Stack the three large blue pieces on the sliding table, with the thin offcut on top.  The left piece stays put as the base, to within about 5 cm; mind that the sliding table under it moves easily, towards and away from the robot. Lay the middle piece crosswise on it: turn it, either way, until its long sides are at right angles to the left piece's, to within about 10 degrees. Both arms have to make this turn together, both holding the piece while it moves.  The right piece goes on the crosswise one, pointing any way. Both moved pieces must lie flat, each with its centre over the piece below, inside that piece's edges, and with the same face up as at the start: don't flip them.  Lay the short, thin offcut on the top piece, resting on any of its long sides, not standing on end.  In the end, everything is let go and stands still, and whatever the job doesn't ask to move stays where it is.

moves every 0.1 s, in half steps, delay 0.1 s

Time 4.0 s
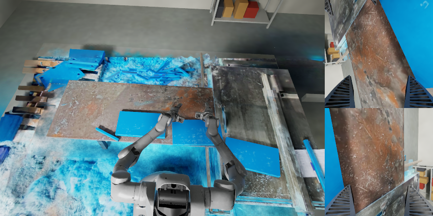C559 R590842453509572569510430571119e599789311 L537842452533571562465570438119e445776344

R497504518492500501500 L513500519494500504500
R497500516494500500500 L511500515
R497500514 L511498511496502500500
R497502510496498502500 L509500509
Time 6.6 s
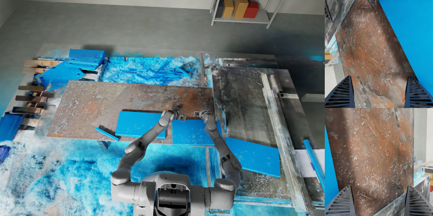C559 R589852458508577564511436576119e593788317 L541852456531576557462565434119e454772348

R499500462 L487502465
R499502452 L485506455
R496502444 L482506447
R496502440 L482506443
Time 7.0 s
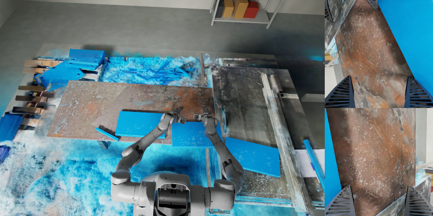C559 R588851451508576564511436576119e596790312 L540851449531576557462565434119e450776345

R494502440 L480508443
R497504458 L483508461
R500506474 L488510477
R502474476504500500500 L489480483500498500500
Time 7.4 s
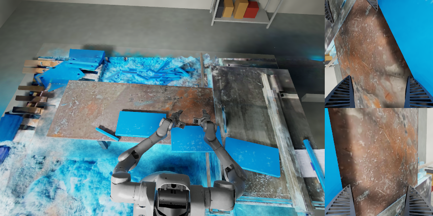C559 R586851442508576564511435575119e600792304 L538850440532575558463566435118e443781339

R500444470510502499500 L487450483504498500500
R491458457516502497491 L480460473512504495492
R478492439516502497491 L475488458517508491492
R471508432514504497484 L470512444514514493483
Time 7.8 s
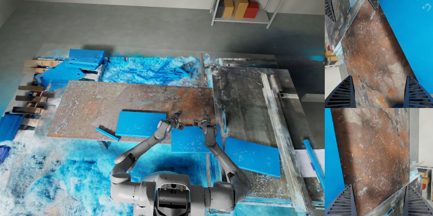C559 R583843434509570571510428569109e602794295 L536843435536569562464572441110e436783334

R467508432514506497488 L472514440512518493487
R461508433512504499484 L474512444510518493482
R459508435510504499489 L476514440510518493488
R461506437510504499485 L476512442510520493483
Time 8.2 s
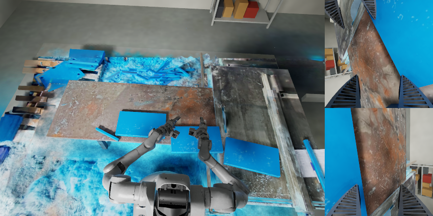C559 R576844422513562577510422561084e600798281 L532843424549561562461579453084e421785322

R459506437510504499490 L476514440508520493489
R461506437510506499487 L474512442508520493486
R462506439510506499492 L476514440508520493491
R464504438512504499492 L476514442508518493491
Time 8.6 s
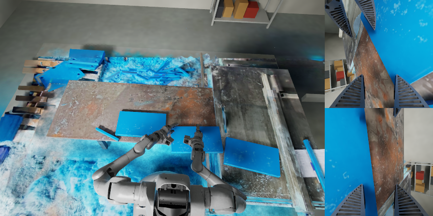C559 R568845410516556581510417555064e595800270 L528844413561554558460584464063e408781313

R463504436512504499500e446510418 L476512442507518491500
R463506434512506499500e436508412 L476512442507518491500
R459516431510504499500 L476516442507518491500
R463514430510504499500 L476514442507518489500
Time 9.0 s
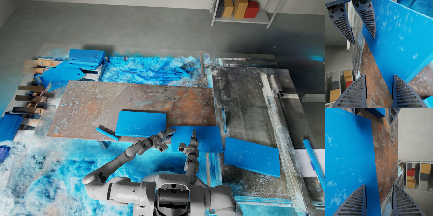C559 R560844398519547586510412546060e585802255 L525844401573545552463589475059e400775307

R469508434512506497500e436490418 L476514444507518489500
R467508434512506497494e426484417 L476514444505518492494
R459518431510504499494 L476512446505518492494
R461514433510504497500 L476512446507518489500
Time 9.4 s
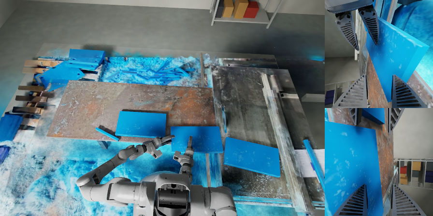C559 R552844387522537590510407536053e574799241 L522845390583535544469594484053e396771304

R467514432510506497500e433472437 L476514446505518490500
R467512434510506497500e427466437 L476518444503518490500
R463518430510504497500 L476516448505518490500
R465522432510504497500 L475528460505512490500
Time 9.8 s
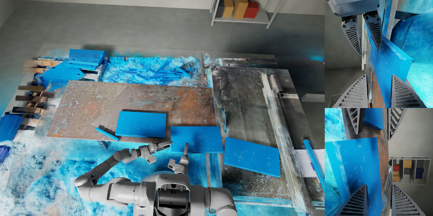C559 R545845374526528593508404526053e562794231 L518847378591526534476597492053e395770304

R469526434510504495500e441466462 L474536476503508492500
R483540453506504498500e446476478 L483544487
R490554471 L490540501
R497544484 L494534502
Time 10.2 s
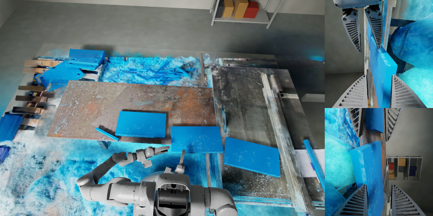C559 R541852365528522593507403521053e554790227 L514854374593522531479598494053e397773305

R499526492 L498518504
R502522496502500498500 L498516502502500498500
R504522498 L498518500
R502522500 L498520502
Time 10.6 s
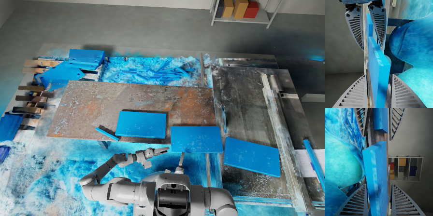C559 R540857364528522594506402521053e552790228 L513858374593520531480598494053e399775306

R502516502 L498514504
R502514500 L500512502
R502512500 L500510500
R504510500 L500510500
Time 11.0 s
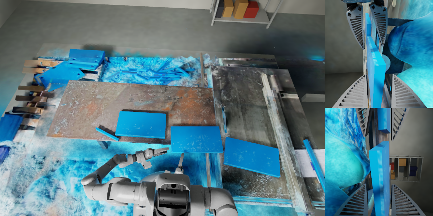C559 R540860364528522594506402521053e550791229 L513861374593520531480598494053e401777306

R504510502 L498512502
R504512500 L498510502
R504508500 L500508502
R504504502 L500504500
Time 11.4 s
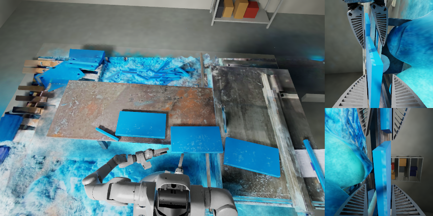C559 R540862364528522594506402521053e550791230 L513862375593520531480598494053e402778307

R504502502
R504500502
R504500500
R504500500
R504500500
R504500500
R504500500
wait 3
R507500518504500500500 L519502507502500496500
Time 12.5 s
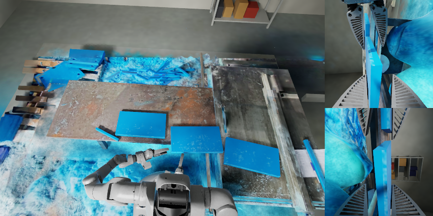C559 R540862364528521594506402521053e550792231 L513863374593521531480598495053e403779307

R512502533508500497500 L539502513501500492500
R513500541510500497500 L551500516501500492500
R511500543510500497500 L551498516503500492500
R511500545510498497500 L551498516503498490500
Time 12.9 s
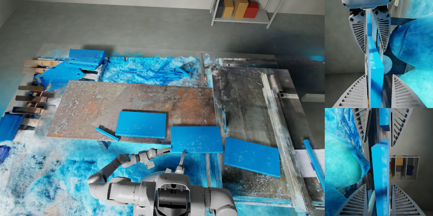C559 R544863371529515594505401515053e549794235 L522863377594515531485599496053e408783310

R511500545510498497500 L550500521503498490500
R509498535 L539500515504500494500
R504498526 L527496514
R503498514500500500493 L513498509500498500493
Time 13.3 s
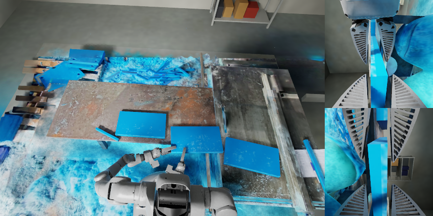C559 R545863377528511595503401510053e548797241 L529863379595510531490599498053e414787312

R500500506498500500493 L502502504500498500493
R500500502500500500486 L500500504500498500486
R500496502502500500486 L500502502500500500486
R498498502500500500486 L500500502500500500486
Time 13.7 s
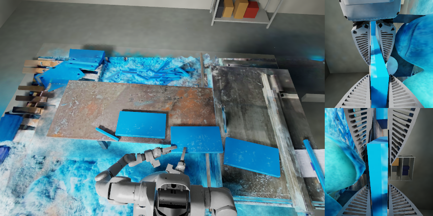C559 R546863378529511595504401511037e549797241 L530863379594510531490599498039e415787313

R498498502500500500486 L498500502500498500486
R498498502500500500493 L498500502500498500493
R498498502500500498493 L500500502500500500493
R500486502500500498493 L500488502500500500493
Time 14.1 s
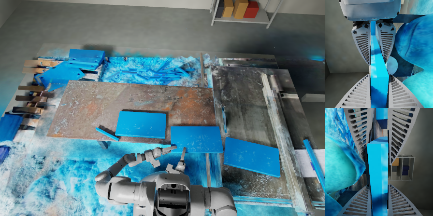C559 R546863378529512595504401511036e549797241 L530863379594510531490599498039e414787312

R500474500 L500476502
R500450498 L500452498
R498434498 L498438498
R498428498 L498430496
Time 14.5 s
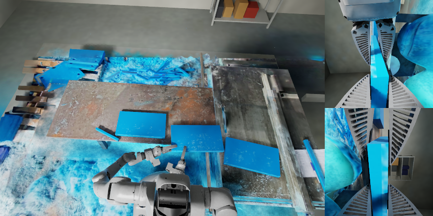C559 R546856379529512595504401511036e550796238 L530856380594511531489599498039e410785311

R500428496 L500430496
R500456496 L500458496
R500484496 L500488496
hold
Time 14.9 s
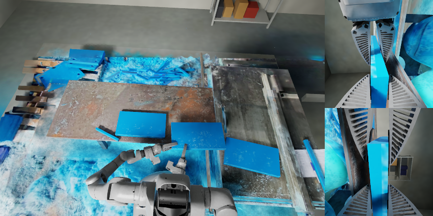C559 R546846378529512595504401511036e554795234 L530846380594511531489599498039e404781307

hold
hold
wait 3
R493498509500494500490 L492498505500494500490
R483498515500488500490 L483498509500488500490
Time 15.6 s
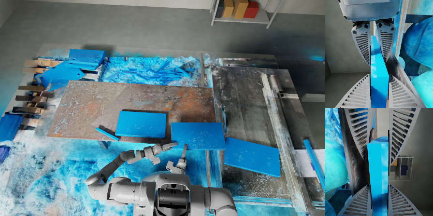C559 R545845378528512595503401511036e556795234 L530845380594511532490599498039e404781306

R470500526500480500490 L471502514500480500490
R462500535500474500490 L463502519500474500490
R455502539500468502490 L455502521500468500490
R449502542500464502490 L451504521498466500490
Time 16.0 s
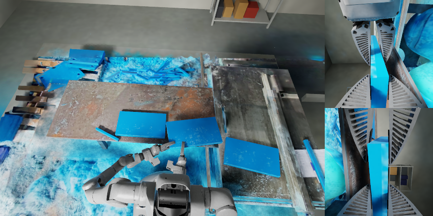C559 R539845384512512599501401512036e565797236 L523845383587510547490599497039e401781297

R445502542500464500490 L449504520498464500490
R445500540502464500490 L449502518500464500490
R445500538500464500490 L451504516500464500490
R444500536500464500490 L453502513500464500490
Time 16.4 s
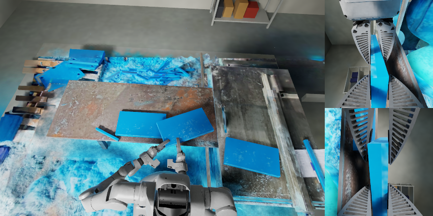C559 R528845392487511598498401511036e578799242 L513845387573510568492599494039e400782285

R444500532500464500490 L455502509500464500490
R444500528500464500490 L454502507500464500490
R444500524500464500490 L456502505500466500490
R441498522500464500490 L456500503500466500490
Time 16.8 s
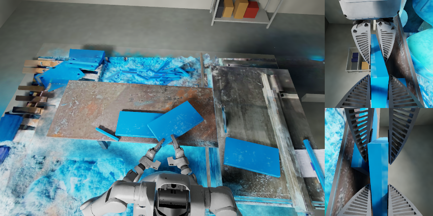C559 R518846397464512592496401511036e589800251 L504846389554510583494599492039e404786274

R441498518500464502490 L456500499500464500490
R441498514500464502490 L458500497500464500490
R440500508500464500490 L457502493500464500490
R440498506500464500490 L457500491500466500490
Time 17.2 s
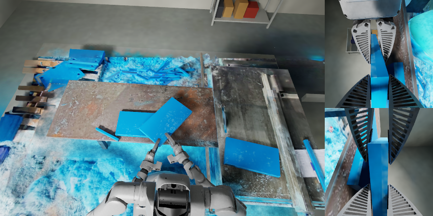C559 R506846400442512581493401509036e595800264 L495846388532510594496599491039e413791263

R440498502500464500490 L459500489500466500490
R440498500500464502490 L461500487500464500490
R440498496500464502490 L461502485500464500490
R439498494500464500490 L461502485500466500490
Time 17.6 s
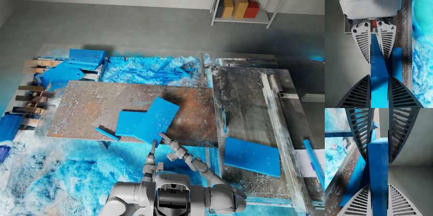C559 R495847399424512564491401508036e597800278 L487847385508511599498599489038e425795255

R437500492500464502490 L461504485500466500490
R437502490500464502490 L461506483502464500490
R443506488500468502490 L465510482502468500490
R451506491500472502490 L473510488500474500490
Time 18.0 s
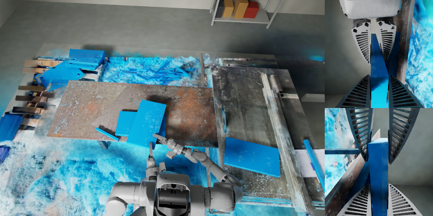C559 R484849397411512544489401505036e593799293 L479849381484511598501599489038e439799251

R468502496500482500490 L484506495500482500490
R474500500500486500490 L488504499502486500490
R478506496500488502490 L490508497502488500490
R484502497498492502490 L494504498500492500490
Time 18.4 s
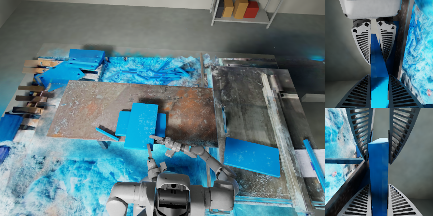C559 R478851395407512534489401504036e588798302 L475851379473511596502599489038e447800251

R490504501 L498506502
R496506500 L500510504
R498506500 L502510504
R496502502 L502504504
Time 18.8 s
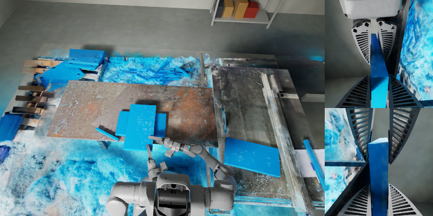C559 R478854395406512533488401504036e585797305 L475853379472511595502599489038e450800251

R496502502 L502504504
R498502502 L502506504
R498504502 L504508506
R498504502 L502508506
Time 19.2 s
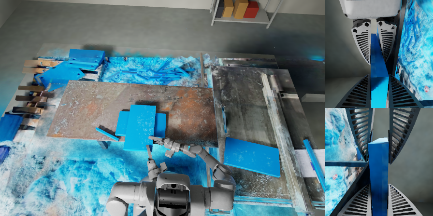C559 R478855395406512533489401504036e583797306 L475855379472511595502599489038e450800252

R498502500 L502506504
R498500500500500502516 L502502504500502500519
R498500500500500500516 L502502504500502500519
R498498500500500500512 L502500502500500500513
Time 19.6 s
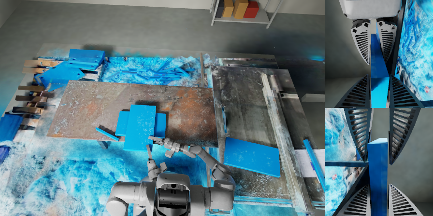C559 R477856395406512532489401504049e582797306 L475855379472511595502599489054e450801252

hold
hold
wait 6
R526500492 L500500476496502498500
R553500482 L500498450490502497500
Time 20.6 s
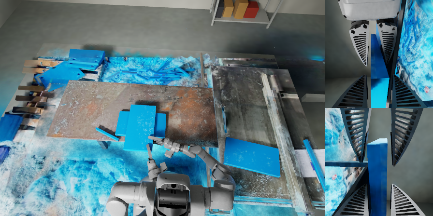C559 R479855395406511533489401503051e585797305 L475855379472512595503599489055e450800250

R564502475 L499502432486500497500
R566502475 L497502430484500497500
R564492473498504498500 L486498439489502491500
R564482473498510494500 L470490448495504488500
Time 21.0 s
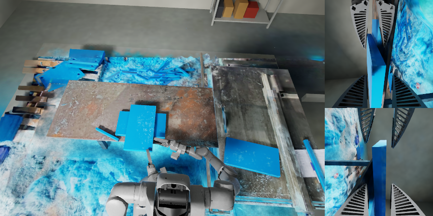C559 R492853391407511534490401504051e595796299 L474854366473521594506598480055e445795242

R566484471495514492500 L463484464497502482500
R568488469496516494500 L462478479496500478500
R568488471498518494500 L465470492496496478500
R568490475496522494500 L468466502496496478500
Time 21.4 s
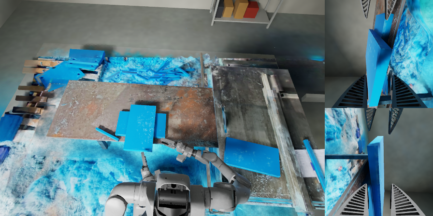C559 R505848388412515545487401507051e608792285 L466849362475526593519596479055e436788234

R568488475496524494500 L469462508496494476500
R568490473496524494500 L471460510496494476500
R568490475496526494500 L471462514498494476500
R567490477494528494500 L469462516498494478500
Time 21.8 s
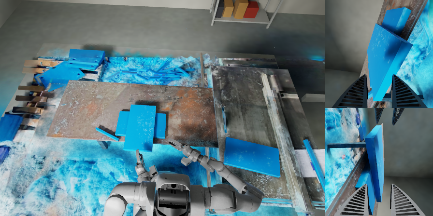C559 R517843386421517558486402510051e618785271 L459843365475531592534592478055e431784230

R567488477494528496500 L467468516498492476500
R566488475496528496500 L465472519498490474500
R567490477496530496500e518458437 L463482521496490474496
R567490477494532496500e510462439 L460490523496490474500
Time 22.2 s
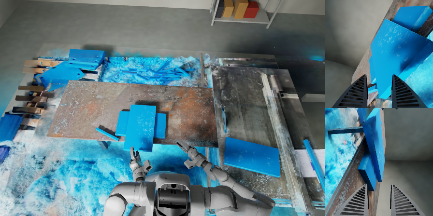C559 R534837385438520576486402515051e625775258 L450836369475538589552583480054e428780228

R564500471492532499500 L458496523498488476500
R564498473492532499500 L458498523498488478500
R567494479494532498500 L458498525498486478500
R567494479494530498500 L458494527499486480500
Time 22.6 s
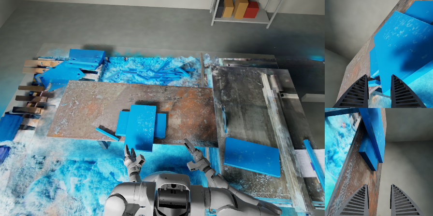C559 R547835381457524587489403521051e626769248 L440837374473544586566573484051e429780228

R569496479494530498500e486488449 L454496527499486480500
R569498479496528498500e478496445 L454498527499484480500
R566508473494528500500 L456498527499482480500
R569506477494528500500 L456496529501482480500
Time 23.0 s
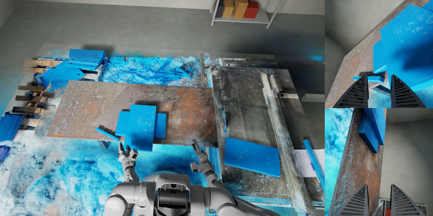C559 R562834379476527593493404526051e624766240 L430837379469549581577563490051e432785231

R569504479494526500500 L454496531501480480500
R571506479494524500500 L456498531501480480500
R569506477496522500500 L460496531503478480495
R568506475496522500500 L464496529503476480495
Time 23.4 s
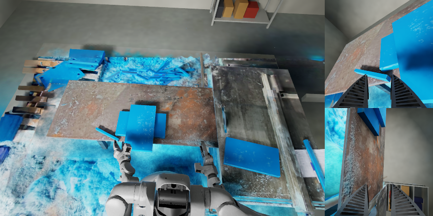C559 R575834376491529595498404529051e622764234 L422837383465553577584554501050e437791238

R568506475494522500500 L468498524503476480500
R568504475496522500500 L469498522505474482500
R568506473496520500500e480494467 L471500522505474482500
R570508475496520500500 L473500520505474482500
